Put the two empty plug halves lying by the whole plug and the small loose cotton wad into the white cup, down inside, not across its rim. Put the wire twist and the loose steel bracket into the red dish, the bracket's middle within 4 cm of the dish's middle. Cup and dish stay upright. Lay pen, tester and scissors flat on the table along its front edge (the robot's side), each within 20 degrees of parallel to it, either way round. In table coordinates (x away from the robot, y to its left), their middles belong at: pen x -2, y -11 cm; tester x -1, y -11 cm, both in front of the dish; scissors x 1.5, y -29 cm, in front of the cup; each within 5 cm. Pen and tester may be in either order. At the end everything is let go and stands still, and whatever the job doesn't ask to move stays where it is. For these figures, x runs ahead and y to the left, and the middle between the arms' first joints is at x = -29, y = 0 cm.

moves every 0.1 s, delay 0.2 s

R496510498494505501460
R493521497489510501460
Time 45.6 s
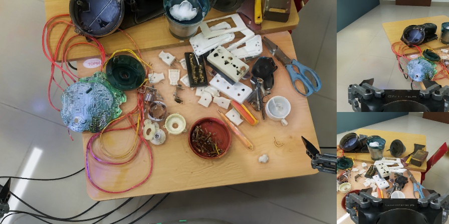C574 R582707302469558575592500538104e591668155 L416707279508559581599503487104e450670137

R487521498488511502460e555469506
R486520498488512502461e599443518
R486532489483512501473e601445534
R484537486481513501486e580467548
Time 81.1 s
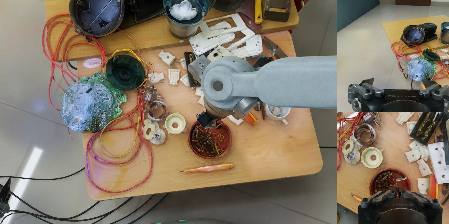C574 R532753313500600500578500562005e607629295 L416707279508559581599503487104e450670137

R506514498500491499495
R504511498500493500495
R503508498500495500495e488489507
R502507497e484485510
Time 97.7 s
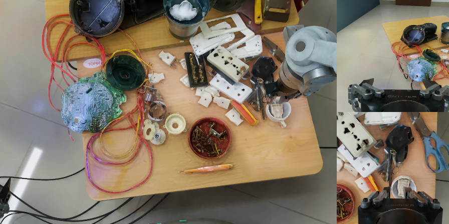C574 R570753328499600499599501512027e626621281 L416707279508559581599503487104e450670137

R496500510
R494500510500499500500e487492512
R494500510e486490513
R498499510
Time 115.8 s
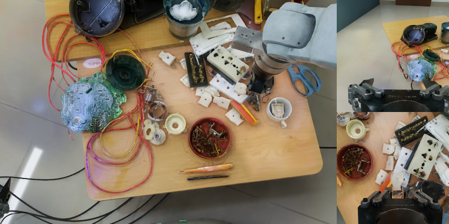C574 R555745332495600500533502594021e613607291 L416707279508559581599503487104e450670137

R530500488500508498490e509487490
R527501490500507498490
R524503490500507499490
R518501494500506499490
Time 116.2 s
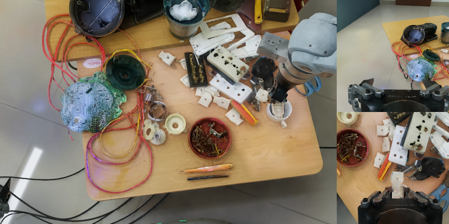C574 R568745327497600499545502590021e619603286 L416707279508559581599503487104e450670137

R510500496500503499490e494487502
R504503500501503500490e487486509
R506506501501503499490
R507508500500504499490
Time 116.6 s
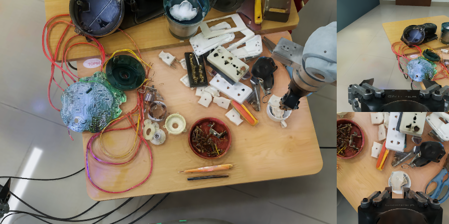C574 R574747324498600499551502586021e621602284 L416707279508559581599503487104e450670137

R504507500500503499490e488495509
R503506501500502499490e484491512
R505504503500502499490
R505504503501503499490
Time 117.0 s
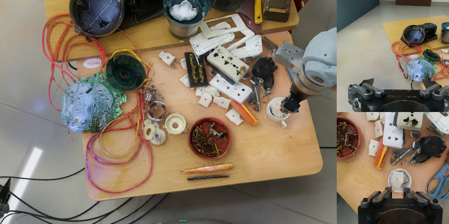C574 R576750322499600499555501583021e617600287 L416707279508559581599503487104e450670137

R503505502e486493509
R501504500500502500490e481489512
R504500503
R503499504
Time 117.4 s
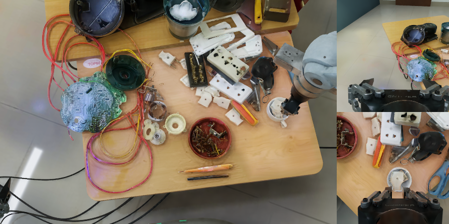C574 R577752322500600499558501582021e613599290 L416707279508559581599503487104e450670137

R500498504
R500498504
R500498504
R500499503
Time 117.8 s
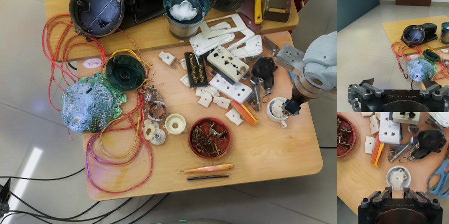C574 R578752322500600499558501581021e611598291 L416707279508559581599503487104e450670137

hold
hold
hold
hold
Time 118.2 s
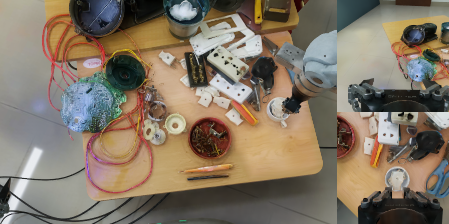C574 R578752323500600499558500581021e611597291 L416707279508559581599503487104e450670137

R500503500
R500507500
R500511498e486501510
R500511498e483500511
R503509498
R503506498
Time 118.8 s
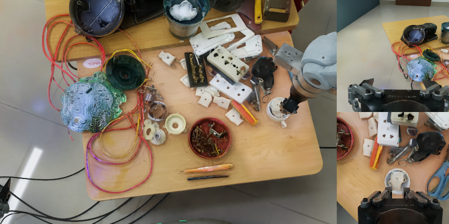C574 R577755324500600500559500581021e608598293 L416707279508559581599503487104e450670137

R501506498
R500507499e488500507
R500508498e486501508
R502507498
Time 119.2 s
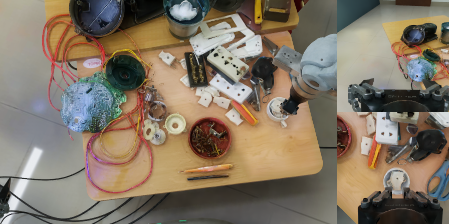C574 R578757324500600500559500581021e606599295 L416707279508559581599503487104e450670137

R502506497
R501503497
R500502498
R500501498
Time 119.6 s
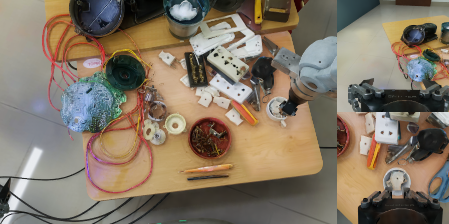C574 R578759324500600500558500581021e602599297 L416707279508559581599503487104e450670137

R500501498
R500501498
R500501498
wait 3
R500500500500500500514
R500500500500500500505
hold
hold
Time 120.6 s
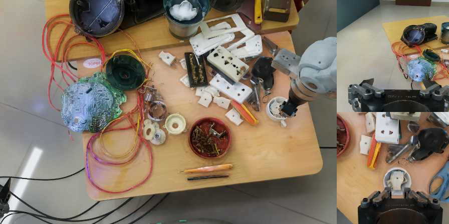C574 R578759323500600499558500581026e602599297 L416707279508559581599503487104e450670137

hold
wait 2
R500492500
R500483500
R505483515500505500500
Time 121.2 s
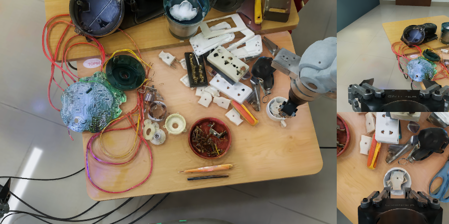C574 R578759323500600499558500581026e602599296 L416707279508559581599503487104e450670137

R509488529500510500500
R511491534502509500500
R512495534502509500500e490501506
R513499533500511499500e486505508
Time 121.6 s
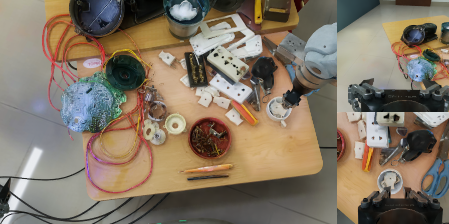C574 R580754329500600499565501576026e603596296 L416707279508559581599503487104e450670137

R514500535501509498500
R513500534501509499500
R511500531501509500500
R510500529501508500500e485507508
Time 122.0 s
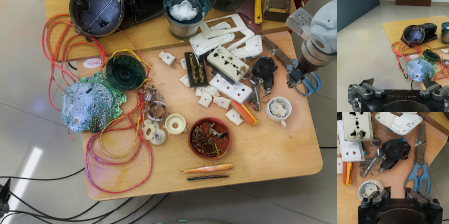C574 R584753341500600499575501566026e599599298 L416707279508559581599503487104e450670137

R508500522500506500500e483505509
R507499514
R507502510501504499500
R504505509500505499500
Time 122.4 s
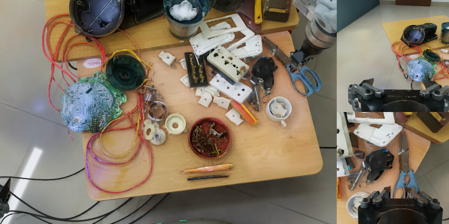C574 R587753351499600499581501558026e595602301 L416707279508559581599503487104e450670137

R504506509500504499500e485506507
R502504509501503500500e483504507
R505503508501503499500
R505503506500503499500
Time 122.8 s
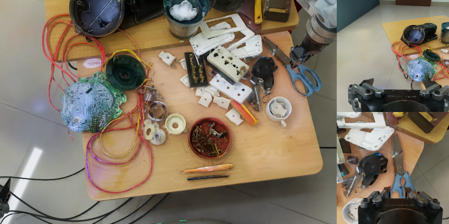C574 R588755354500600499585501553026e592604302 L416707279508559581599503487104e450670137

R503503506500503500500
R501503507e488504504
R502502505500502500500e486502505
R504500503
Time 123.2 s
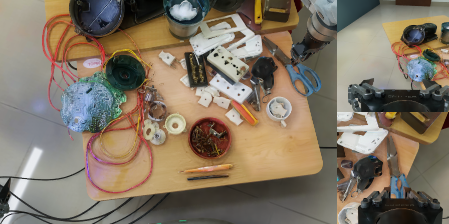C574 R589757356499600499587501550026e589606303 L416707279508559581599503487104e450670137

R503500502
hold
hold
hold
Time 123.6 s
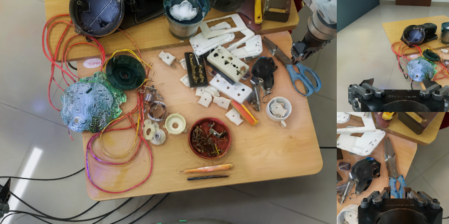C574 R590757357500600499587501549026e586607304 L416707279508559581599503487104e450670137

hold
R500507501500500500530
R500514501500499500530
R499514501500499500520
R499511502500499500505
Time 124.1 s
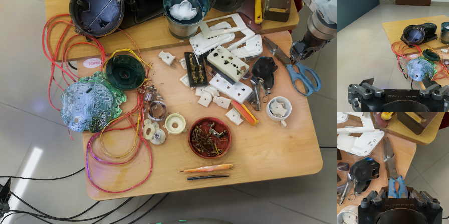C574 R590759357500600499587501549043e586608304 L416707279508559581599503487104e450670137

R499509502
R500509501
R500507501e493505502
R499506501e492504502
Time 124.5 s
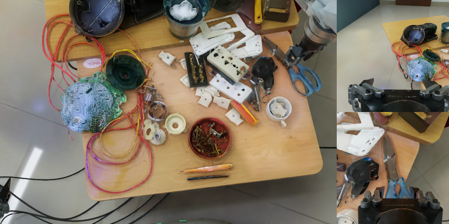C574 R590763357500600498587501549055e585613305 L416707279508559581599503487104e450670137

R501506501
R501506500
R500505500
R499503501
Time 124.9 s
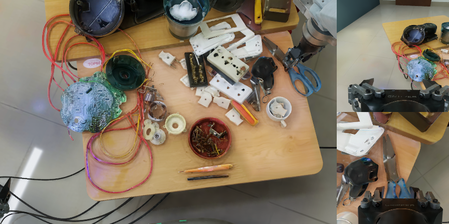C574 R590766357500600499587501550055e583615306 L416707279508559581599503487104e450670137

R499501501
hold
hold
hold
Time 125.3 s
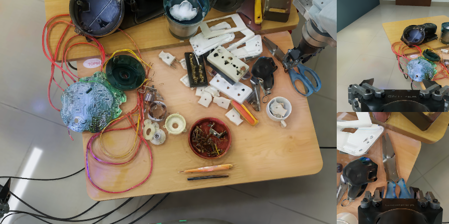C574 R590767357500600499587501550055e583616306 L416707279508559581599503487104e450670137

R499500501501500500472
R499500501501500500472
R500500500500500500481
R500499501500500500482
R501499501500500500482
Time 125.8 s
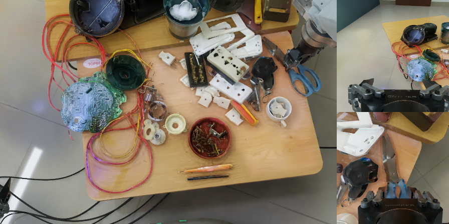C574 R589767357500600499587500550046e583616306 L416707279508559581599503487104e450670137

R501500500500500500482
R505499498
R510499495
R513499494
R513499493
R507484496
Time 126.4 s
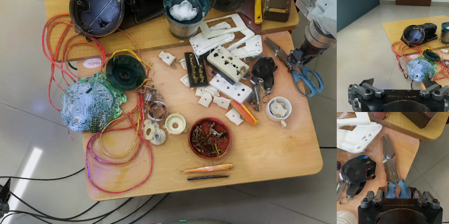C574 R592767356500600499587500550046e584615305 L416707279508559581599503487104e450670137

R502469498
R499461492501492500490
R500463480500484500490
R499478467499484500490e519466487
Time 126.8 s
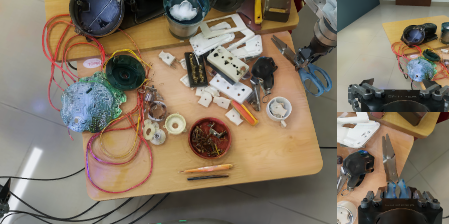C574 R594759355500600500585500552045e587608304 L416707279508559581599503487104e450670137

R498491462499485500490e526477486
R494498465499489502490
R493499468499489501490
R498499465499487500490
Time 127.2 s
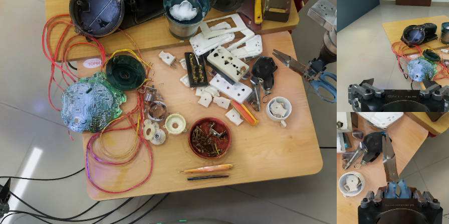C574 R595751343501600500571499570045e593595300 L416707279508559581599503487104e450670137

R498500467499488500490e520492488
R495500467499488500490e524493487
R489500466500487502490
R488500470500489502490
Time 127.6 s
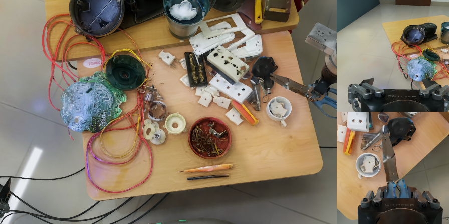C574 R595751331502600500557499582045e597590296 L416707279508559581599503487104e450670137

R489500469499489500490
R484499468499486500490e510495493
R483499470499488500490e513498492
R482500471500489501490
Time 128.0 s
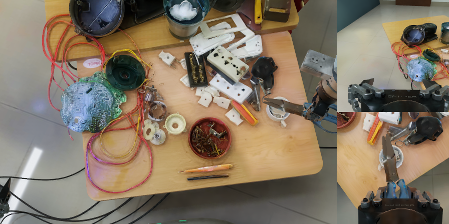C574 R591750319501600500541499591045e600588294 L416707279508559581599503487104e450670137

R479500471500486501490
R482500472499488500490
R483505473499488500490e502506501
R483511472499486500490e503512503
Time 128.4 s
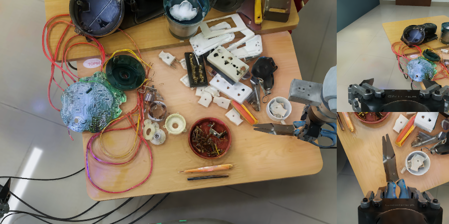C574 R584751308501600500524499597045e602587293 L416707279508559581599503487104e450670137

R484512473499489501490
R490516482499490500490
R495520491499491500490
R497520494499492500490
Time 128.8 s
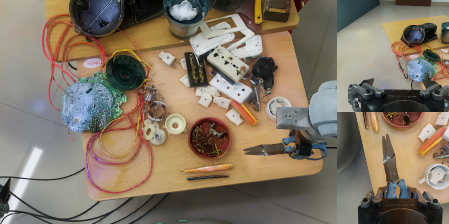C574 R578754299501600501506499600045e601590294 L416707279508559581599503487104e450670137

R499516497500494500490e500516505
R498513497500495500490e502514503
R500510498500497500490
R500508499
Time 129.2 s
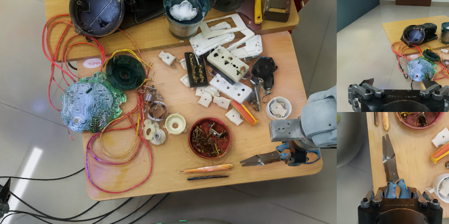C574 R577761297501600500495500600045e599597298 L416707279508559581599503487104e450670137

R500507500
R499506500
R499506500
R499507500
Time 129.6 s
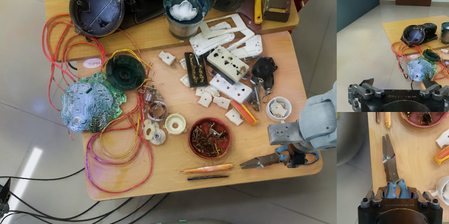C574 R577764297501600500493500600045e599600298 L416707279508559581599503487104e450670137

R500507499
R500504499
hold
hold
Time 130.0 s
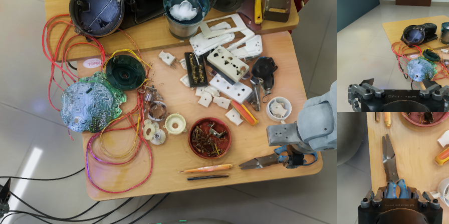C574 R577766297501600500493500600045e598602299 L416707279508559581599503487104e450670137

hold
R500501500500500500514
R500500500500500500510
R500500500500500500507
hold
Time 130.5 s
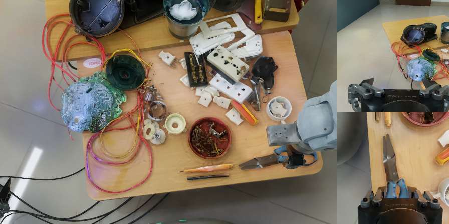C574 R577767297501600500493500600050e598602299 L416707279508559581599503487104e450670137

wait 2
R500489500
R500478500
R504467500
R508461500
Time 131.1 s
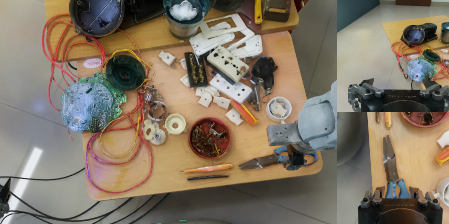C574 R576764297501600500493500600054e599599298 L416707279508559581599503487104e450670137

R509459501e522463475
R508459501e525466471
R507461500
R507462501
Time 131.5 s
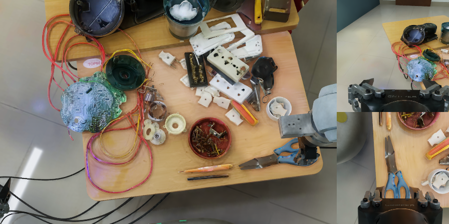C574 R579749297501600500493500600054e604586291 L416707279508559581599503487104e450670137

R504478500
R501493500e510497491
R500500497e509503495
hold
